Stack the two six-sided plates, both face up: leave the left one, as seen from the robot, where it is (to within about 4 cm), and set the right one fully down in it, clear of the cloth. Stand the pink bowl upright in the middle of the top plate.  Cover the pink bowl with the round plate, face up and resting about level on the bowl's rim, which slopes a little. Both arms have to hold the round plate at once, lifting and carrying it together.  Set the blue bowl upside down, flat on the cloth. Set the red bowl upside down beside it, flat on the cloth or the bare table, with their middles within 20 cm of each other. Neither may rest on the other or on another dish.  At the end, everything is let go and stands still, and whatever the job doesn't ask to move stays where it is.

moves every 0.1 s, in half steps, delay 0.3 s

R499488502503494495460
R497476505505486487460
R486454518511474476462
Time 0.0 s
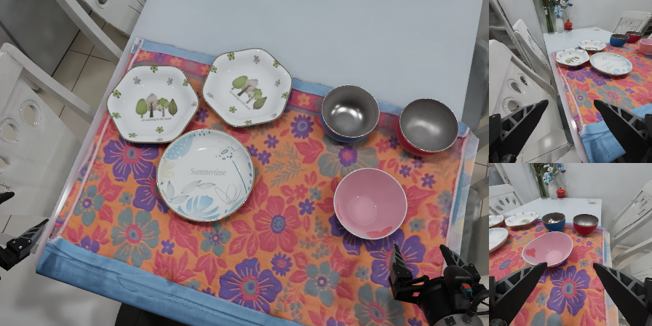C571 R578701281497558582600504500083e536689171 L402701300547560565580501440083e404676187

R475436530513464468481
R458436553515458463492
R445442573516456461500
R432464584515456463500
R429480589518456462500
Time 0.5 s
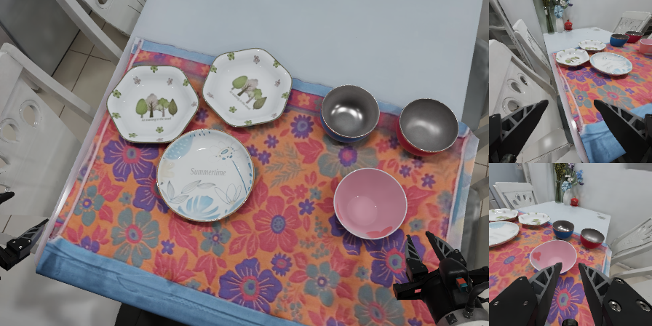C571 R574690286490552585596484522031e545688171 L402701300547560565580501440083e404676187

R426498592518456462500
R428510593515456463500
R429522591514456462500
R430528592516456461500
R430538588515456463500
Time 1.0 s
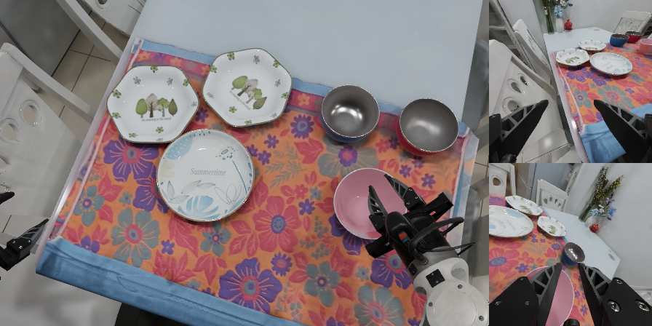C571 R557684308473545585568447550030e561687184 L402701300547560565580501440083e404676187

R433544587514456462500
R436554581515456460500
R437558580516458461500
R444568570514458465500
R450570564514458465500
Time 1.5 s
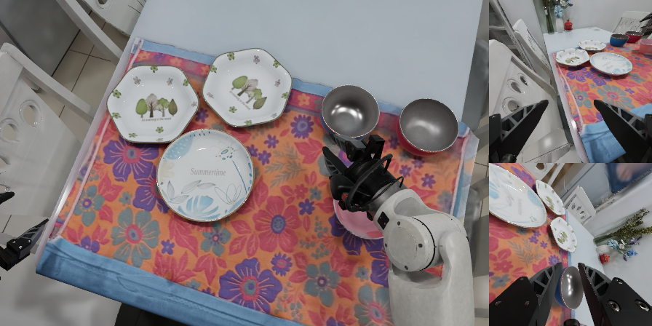C571 R541692329457546578525424559030e570684203 L402701300547560565580501440083e404676187

R462570550511466467500
R468564539510470473500
R480546525507480483500
R490530515503490490500
R496512507501494494500
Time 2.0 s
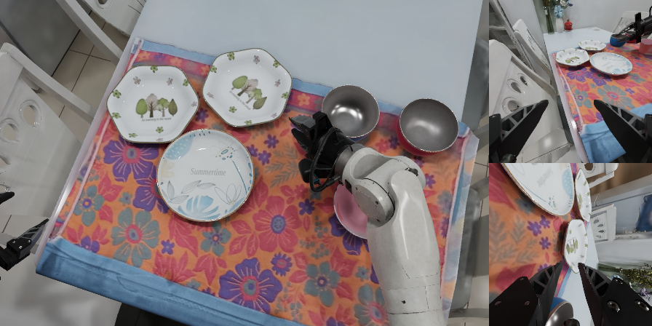C571 R526711347446553565472415546030e568680225 L402701300547560565580501440083e404676187

R498504504
hold
hold
hold
hold
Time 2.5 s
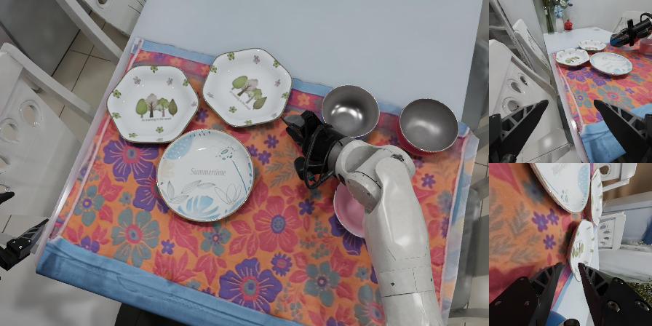C571 R524716350445555562463417541030e566678231 L402701300547560565580501440083e404676187

R493508505
R487514511
R478520520499502502500
R474526527
R475526525
R481522524
R488514518
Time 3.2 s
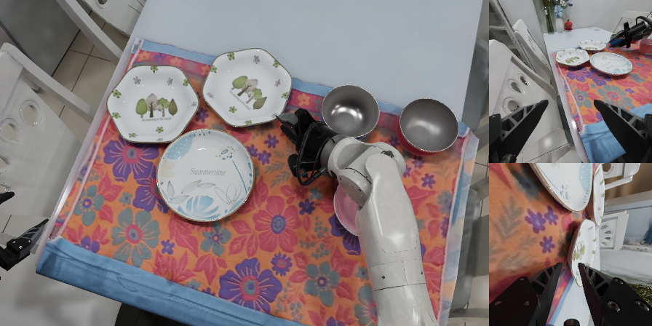C571 R520719353445555562463417541030e563678234 L402701300547560565580501440083e404676187

R492508511
R497504505
hold
hold
hold
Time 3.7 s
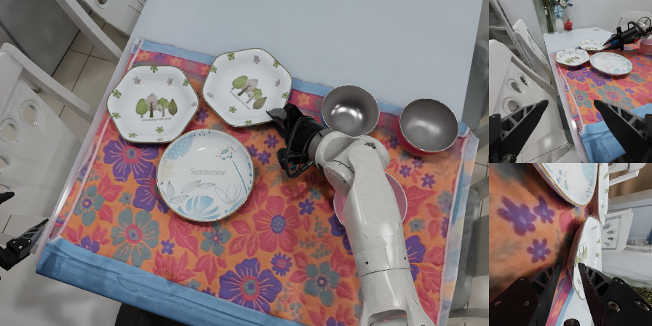C571 R517723357445556562464417542030e558677239 L402701300547560565580501440083e404676187

R499500502502500501470
R499500502502500501470
R500500500500500500484
hold
R501498498
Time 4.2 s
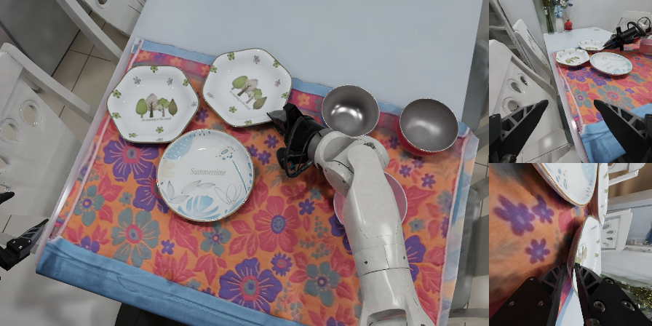C571 R516723358445555563464416541010e558677239 L402701300547560565580501440083e404676187

R499496497
R492478498
R484460496
R460436494502504501496
R441424491504506502496
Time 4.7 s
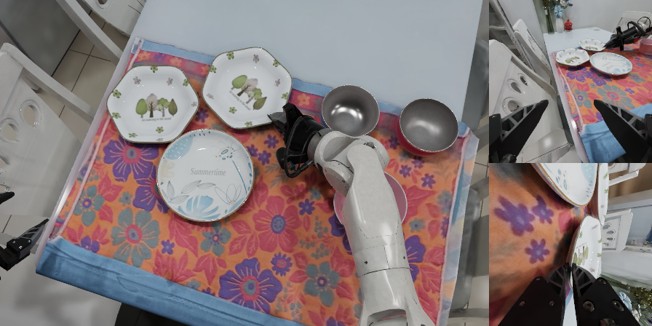C571 R516723357445556562463417542005e558677239 L402701300547560565580501440083e404676187

R414430486504506505496
R407442482504508502496
R399458477504506502496
R397466477503506504496
R395480476501506503496
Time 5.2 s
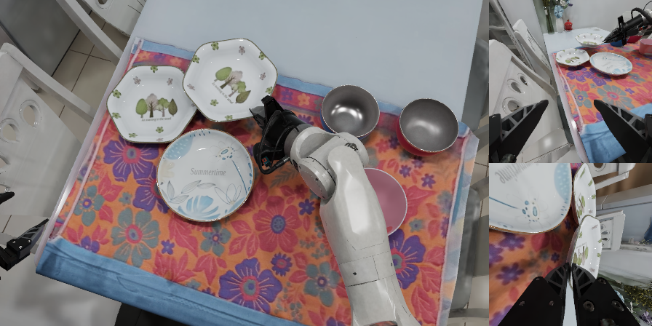C571 R506712355449557565465418545005e556680236 L402701300547560565580501440083e404676187

R395484476504506502496
R395498476502506501496
R398506475501506503496
R414520479501506503496
R432530484501506503496
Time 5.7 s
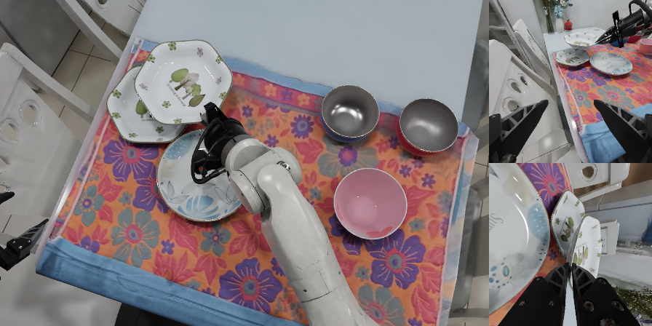C571 R479706349455556570469417547005e542684235 L402701300547560565580501440083e404676187

R460528490
R476518494
R493506501
R496498500
R497494501
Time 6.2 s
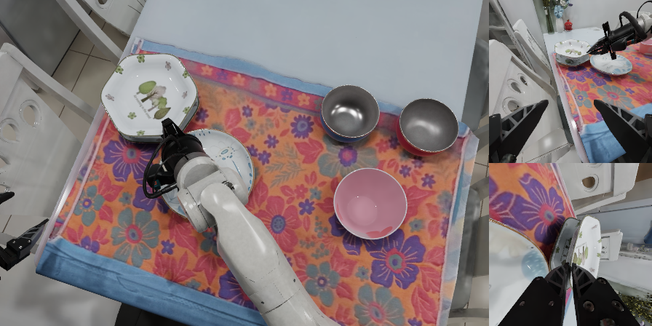C571 R462713345458556571472417548005e532686234 L402701300547560565580501440083e404676187

R497494501
R499492502
R499492502
R499494502
R499494502
R499494502
R499494502
R499494502
R499494502
R499494502
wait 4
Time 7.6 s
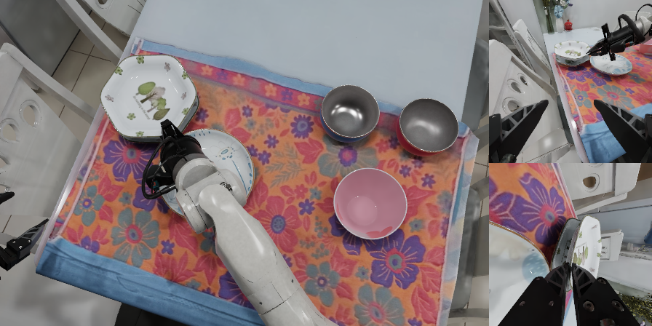C571 R461713345458555572472417548005e531686234 L402701300547560565580501440083e404676187

hold
R499510502492502498496
R495520504484504496496
R497530505485504494496
R500536504488502496496
R502530501492502498496
R503520499
R503512499
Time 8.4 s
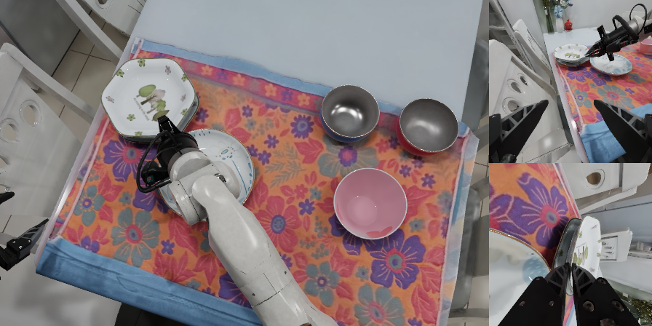C571 R460716346460562568471421555005e528684236 L402701300547560565580501440083e404676187

R503510499
R501508498
R501506498
R501506498
R501506498
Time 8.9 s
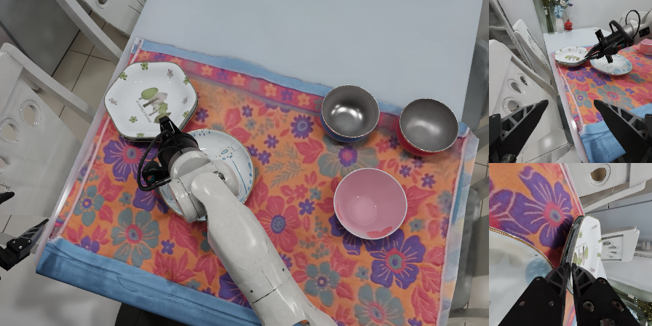C571 R460719346461563567472423557005e527684237 L402701300547560565580501440083e404676187

R501506498
R501506498
R501504498
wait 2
R500500500500500500514
R500500500500500500509
R501498498500500500505
R503498495
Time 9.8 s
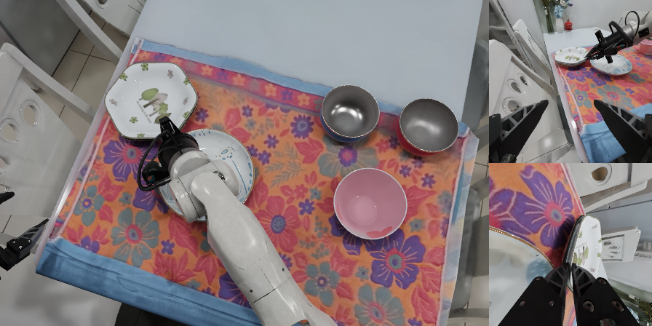C571 R460719346461564567471423557006e527684237 L402701300547560565580501440083e404676187

R506492489
R511488483
R516484474
R519482469
R532478458496498503500
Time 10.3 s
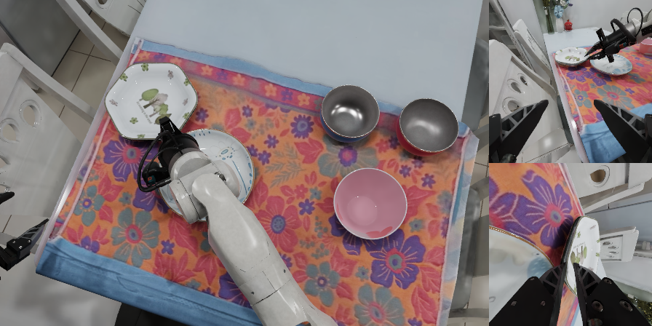C571 R460718346461564567471423557013e528684237 L402701300547560565580501440083e404676187

R546472448493498505500
R574468442489498508500
R590468437485496510500
R611472441483498511500
R616474444482498513500
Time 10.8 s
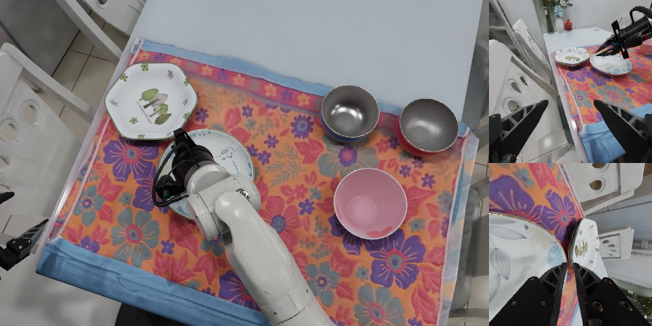C571 R468712336459565564472424559013e535688230 L402701300547560565580501440083e404676187

R621480447484498512500
R622482450484498512500
R624486451481498510500e586474462
R627486453481498510500e592464463
R630488456484498509500
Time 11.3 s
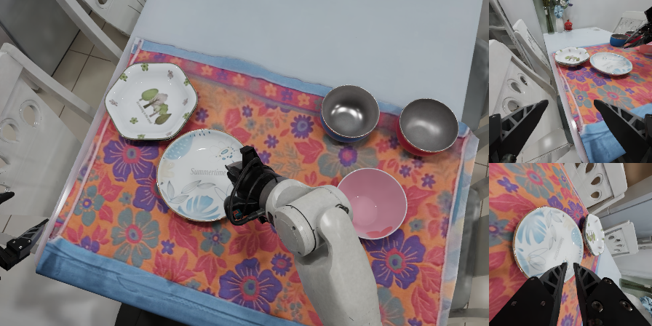C571 R497705319448569550478432570013e555688217 L402701300547560565580501440083e404676187

R628492455484498509500
R629498454481498510500e579446463
R631498454481498510500e581434466
R633500455480500507500
R628502455479500509500
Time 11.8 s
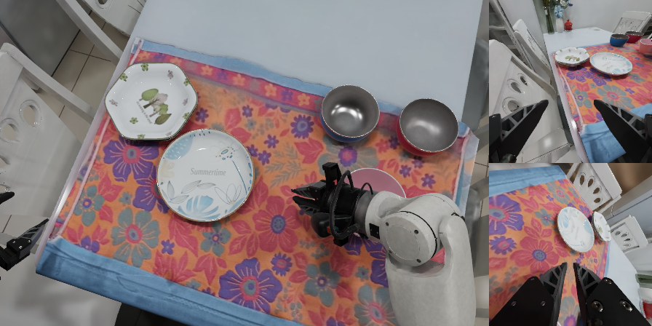C571 R525701307439570537481441579013e573682209 L402701300547560565580501440083e404676187

R625504458481498510500e549442490
R624508460481498510500e563414493
R599520463483500507500
R577528471484500505500
R540526481488498505500e522456510
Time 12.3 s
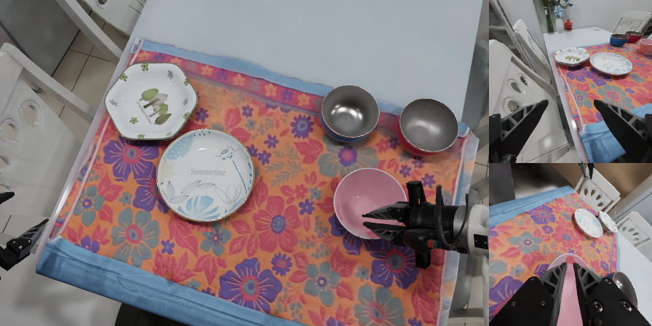C571 R557700294430567522483454587013e589667203 L402701300547560565580501440083e404676187

R524522490494502499500
R505512496
R504504497
R504504497
R504504497
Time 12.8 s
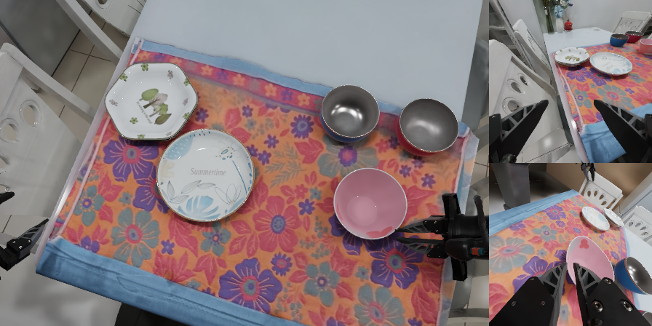C571 R573705288426566514484462591013e597653204 L402701300547560565580501440083e404676187

R502502496
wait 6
R490508502499500502518
R482516504500500500518
R468528505500498500510
R459534505e503496504
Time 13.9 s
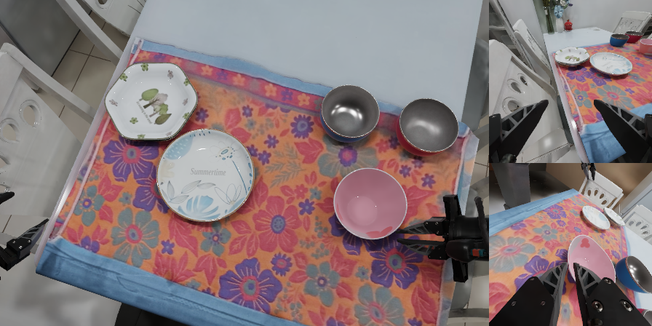C571 R573706288426566515484462591017e597653204 L402701300547560565580501440083e404676187

R459534505e504490505
R470530502
R478520504
R483512502
R493506501
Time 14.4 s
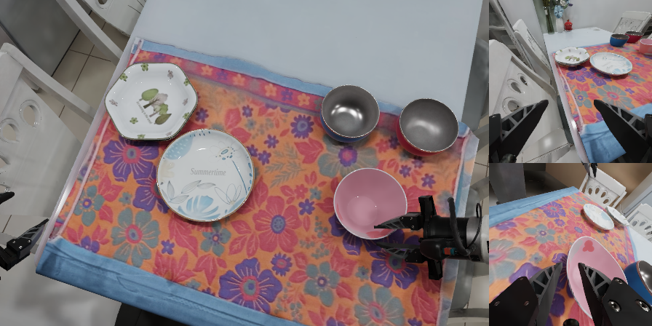C571 R565713289426566514484462591031e597653205 L402701300547560565580501440083e404676187

R496502498
R498502499
hold
hold
R502500501500500500469
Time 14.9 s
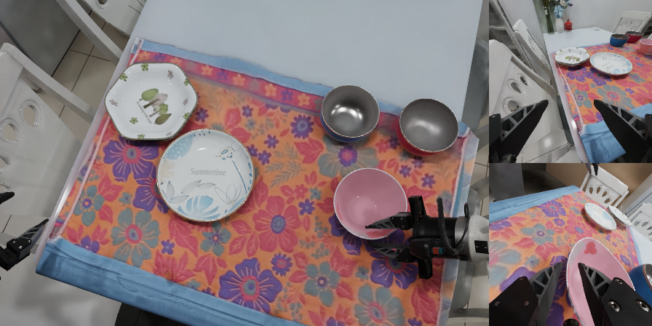C571 R562715290426565514484462591031e596655205 L402701300547560565580501440083e404676187

R502500501500500500469
R500500500500500500483
hold
R500498500e508484502
R499496502e508480502
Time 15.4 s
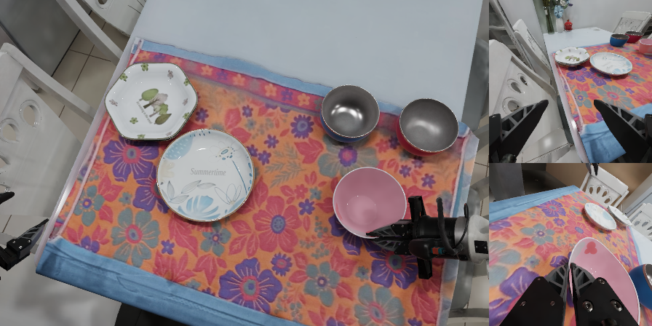C571 R562715290426565514484462591003e596654205 L402701300547560565580501440083e404676187

R486478509
R472462514
R442446532502502501497
R419438545504504500497
R396442555506504501497
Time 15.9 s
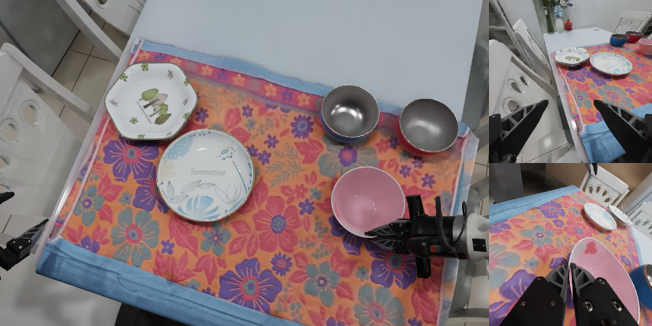C571 R561714290426566514484464592003e597652205 L402701300547560565580501440083e404676187

R389452559506506501497
R382462559506506501497
R382468559506506501497
R379472560506506501497
R379476560504508500497
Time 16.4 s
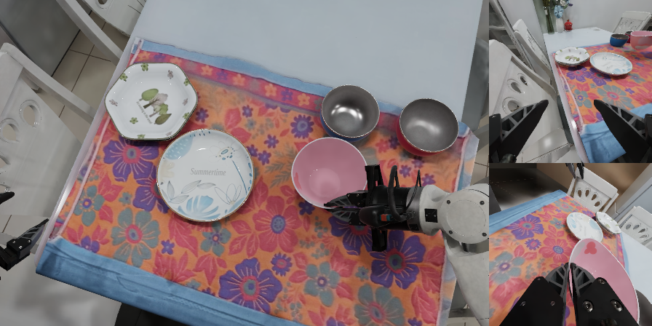C571 R537702303428566519490463592003e594655213 L402701300547560565580501440083e404676187

R379478560504508502497
R380480558505506503497e434538569
R384486560506508501497e423536568
R381488561504510502497
R383492562504508502497
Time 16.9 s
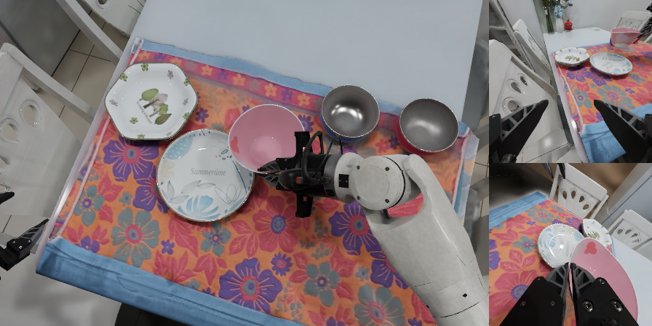C571 R509698317429566526497461592003e585661228 L402701300547560565580501440083e404676187

R383494562504508500497
R386500561503510499497
R384500560504510502497
R389508559504510502497e392498544
R395514557503508499497e387490537
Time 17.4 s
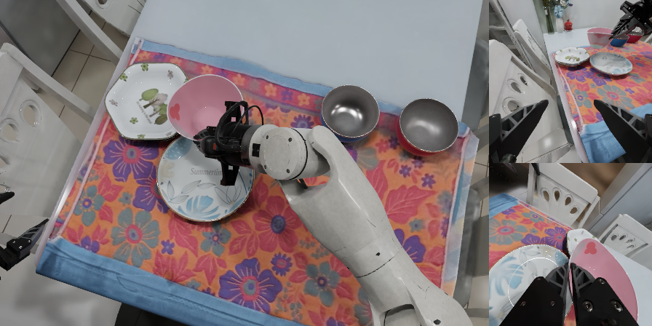C571 R475698334432565535506458590003e561667246 L402701300547560565580501440083e404676187

R411520548500508500497
R431522540502508501497
R461522527
R476514515
R493504510
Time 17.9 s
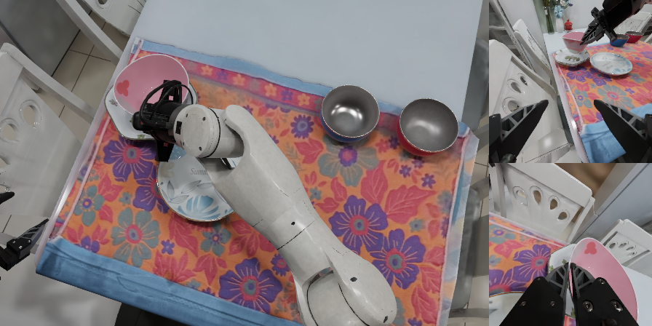C571 R450701346435564541513456589003e537666256 L402701300547560565580501440083e404676187

R495496504
R498494504
R498494504
R498492504
R498492504
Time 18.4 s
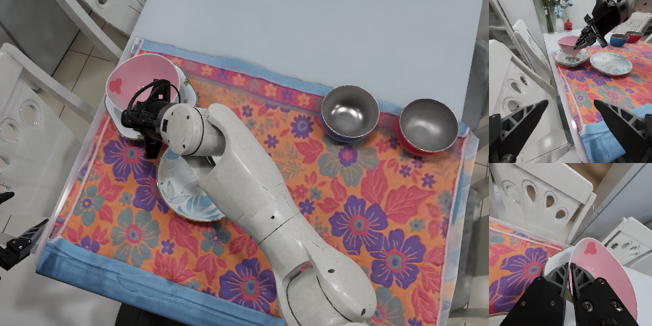C571 R444705350436564543515456589003e530664258 L402701300547560565580501440083e404676187

R498492504
R498494504
R498494504
R499496502
R499494502
R499494502
R499494502
R499494502
R499496502
R499496502
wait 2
R498506499498500499497
R499516497496500500497
R500528496
R501536494496500500497
R498528495
R499518497
R499508497
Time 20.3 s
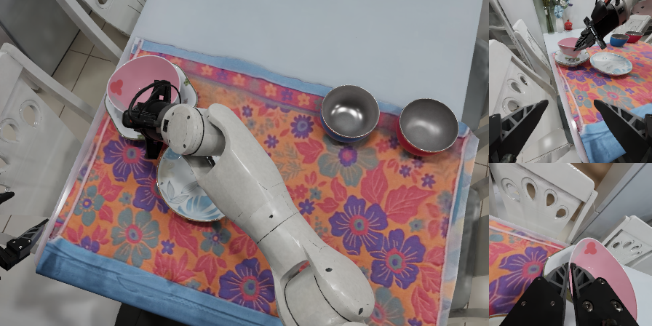C571 R444707350436564542515457589003e529664258 L402701300547560565580501440083e404676187

R499506497
hold
hold
hold
hold
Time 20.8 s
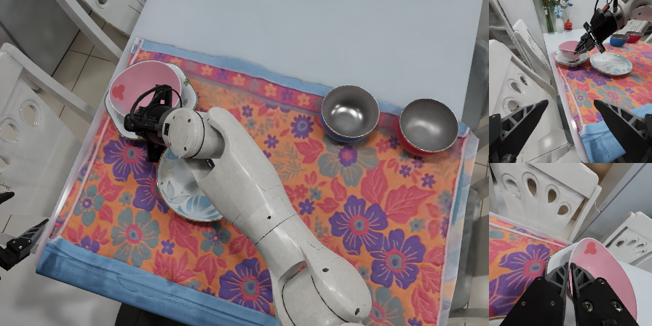C571 R444711349436565541515458590003e528665257 L402701300547560565580501440083e404676187

R501502498498500499521 L504496500504508505460
R501500498500500500521 L512492499510514510460
R507494495500500500514 L530492500516526520460
R515490490 L547490500524538527475e480476487
R531478480498498499500 L564496500530544529488e478474486
R543466471501496498500 L575508499529546531500
R563462459510488494500 L583514501529548531500
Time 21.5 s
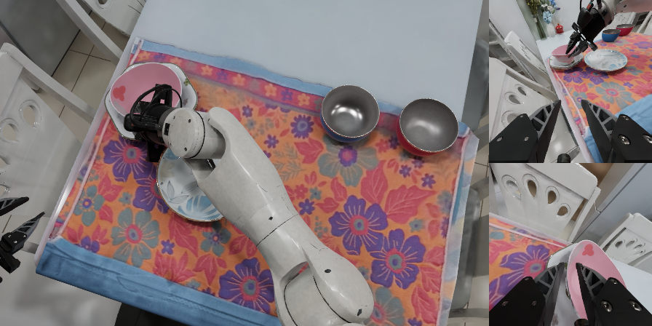C571 R445709349436565541515458589023e531665257 L406699300550558564569517430032e403675187

R576462448517478489500 L584516504529548531500
R595476437525472484500 L581522505529546531500
R604486429527466483500 L582522508530546532500
R610506425528466481500 L581526509531546530500
R611514428528466481500 L578528510531548530500
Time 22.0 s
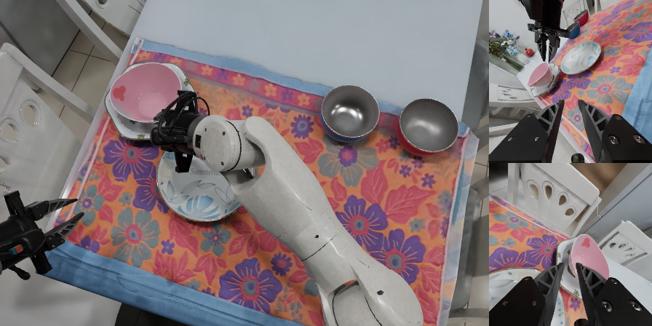C571 R461700340435565540502449586023e550668251 L426703301559559556524553419025e399672186

R609526424527466480500 L571530511529546531500
R611530428528468481500e583492408 L566530513529546531500
R603542430528468481500e567492409 L556530514528544529500
R596550436526468482500 L549530515525540525500
R568558450523472483500 L533522511517528518500
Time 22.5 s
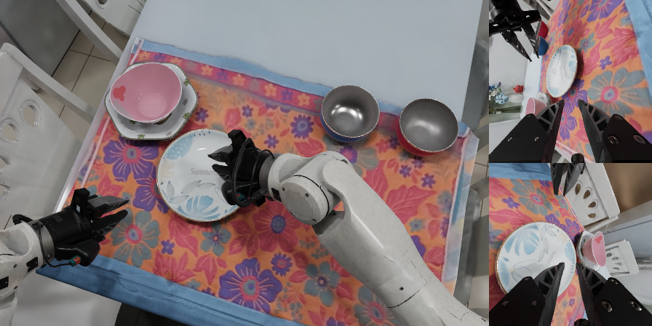C571 R490702321434565537466430563023e577665234 L445711303562563546471573439025e396675194

R546562465519476485500 L520514509510518510500
R517548477512484490500 L509508505506508506500
R509536496506494494500 L502504501e482490508
R499518497 Le481488506
R503510499
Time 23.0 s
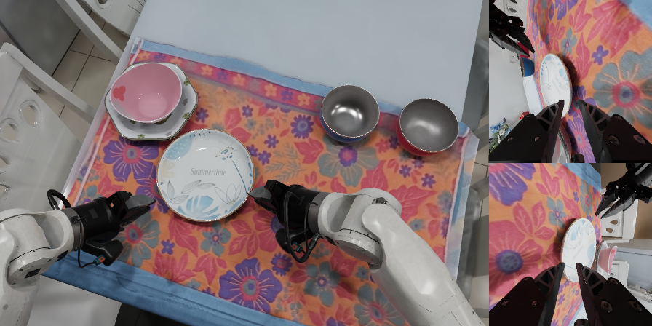C571 R506712309433566535444425534023e588663218 L454716306562567541445575463025e394678202

R503506499
R503506499
R505506498
R505506498
R503504499
R503504499
R503504499
R503504499
R503504499
R503504499
R503502499
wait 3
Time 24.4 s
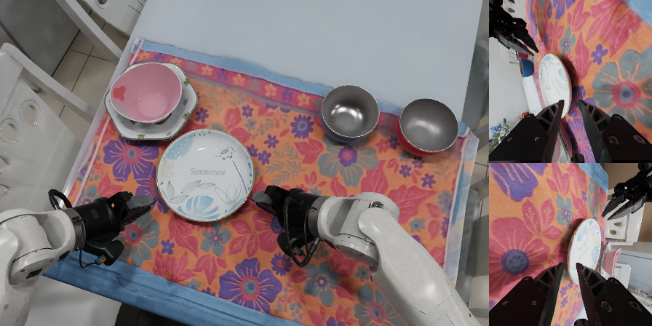C571 R507716309434566535441425530023e588663218 L454717306562567541444574464025e392677203

hold
R495508504 L509506505
R488516510 L515512510
R477526513 L523522517
R471530516 L528528520
R473528513 L526528519e509514525
R477524513 L523526517e507512524
R485516508 L514520512
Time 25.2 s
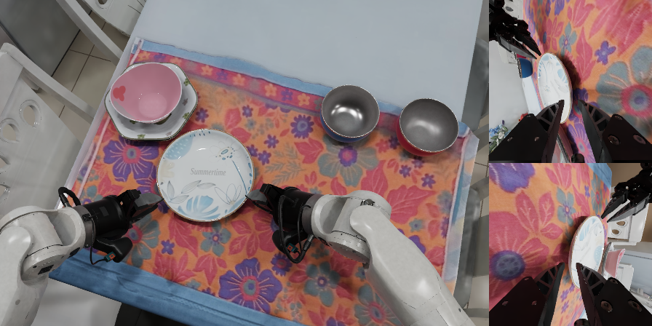C571 R505720311434567535440426530023e586665220 L457719308562567541443574464025e393679205

R491508504 L510510507
R496504503 L504504505
hold
hold
hold
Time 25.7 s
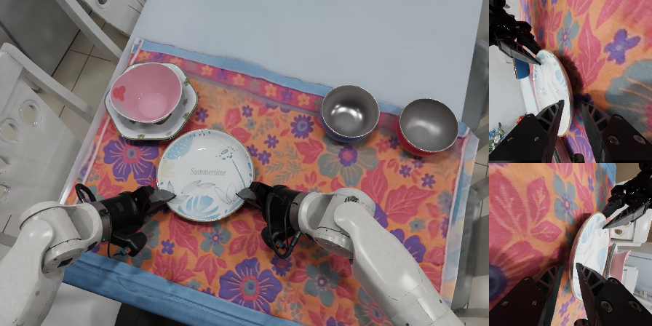C571 R501725313434567534441426531023e582669223 L463725311562567541444574464025e395681210

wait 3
R500500500500500500477 L500502500500500500475
R500500500500500500477 L500502500500500500475
R500502500498500499490 L500500500498502499490
R503504499498500499493 L498500499498502499494
R503502499498500499493 L498498499500500500494
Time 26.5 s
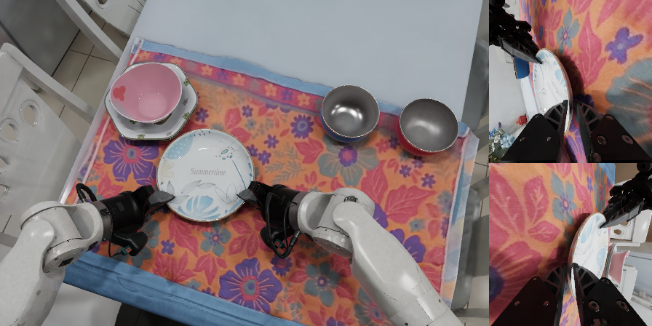C571 R500725313434566535441425530010e582669223 L463725312562567541444574464011e396682210

R504500497498500499493 L501496498500500500494
R508484493 L504480493
R511468488 L508464489
R511440492 L509438491
R510422494 L508420493
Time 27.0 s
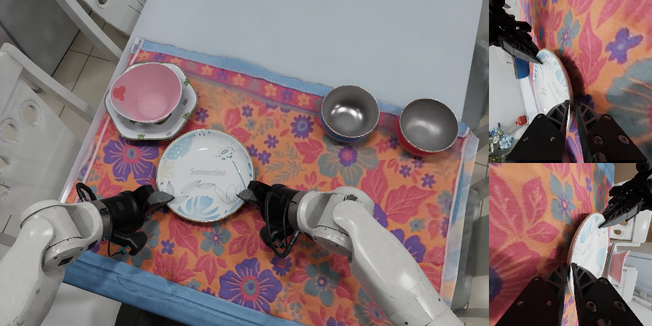C571 R500724313434567534441426531007e582668223 L463725311562567540444574463007e395682210

R499416511 L496412512
R489418526 L487414525504500502494
R474428545502500501494 L472424544503500504494
R464438555501500503494 L461434556
R458452566e453506563 L454450564501500503494
